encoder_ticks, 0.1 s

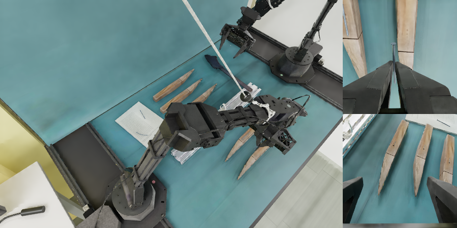R joints -71 1 48 82 73 -150, 200 -192 150, -22 92 -31, 93 29 21, 65. L joints -19 26 -8 0 74 -21, -152 32 93, 2 2 -100, -100 -2 -2, 1. Camera -211 496 792, 42 -37 -83, -66 -75 0
1240,2061,2599,2986,2877,339,65,1827,2339,1960,2049,2886,1810,1

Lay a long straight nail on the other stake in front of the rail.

1240,2061,2599,2986,2877,339,66,1815,2350,1954,2051,2875,1806,0
